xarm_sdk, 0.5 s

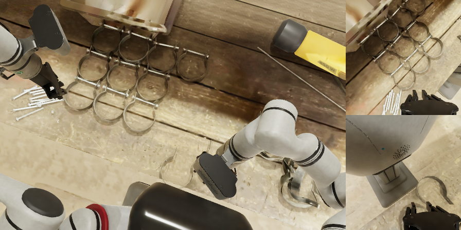R 180 -18 60, -33 21 -92, 53 85 1, 31. L 257 391 159, 3 -9 -100, -72 -70 4, 16. Camera 124 46 855, 22 8 -97, 33 -94 0
right.set_servo_cartesian([180.2, -17.9, 60.5, 179.6, -22.9, 148.0])
right.set_gripper_position(418)
left.set_servo_cartesian([256.6, 391.5, 159.5, 177.9, -4.7, -45.7])
left.set_gripper_position(213)

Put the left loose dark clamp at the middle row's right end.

right.set_servo_cartesian([177.0, -14.6, 58.3, 180.1, -22.6, 149.1])
right.set_gripper_position(399)
left.set_servo_cartesian([256.0, 392.7, 158.7, 177.8, -4.4, -46.0])
left.set_gripper_position(201)
